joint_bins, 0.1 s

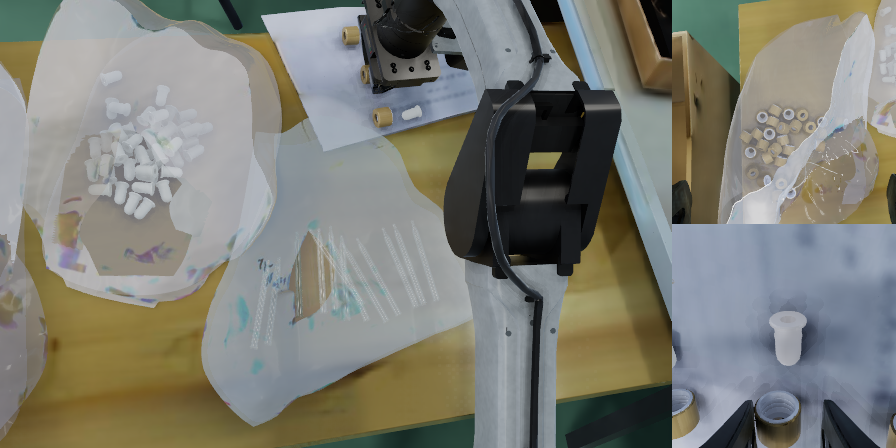R joints 2 149 138 -68 -3 83, 547 -224 27, 20 6 -98, -97 -15 -20, 33. L joints 13 77 99 -83 7 11, 279 291 314, 50 0 -87, -1 -100 0, 98. Camera 9 -5 707, 44 -20 -88, -9 -98 18

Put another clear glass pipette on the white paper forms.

127 127 133 123 128 128 86 128 128 128 128 128 128 255
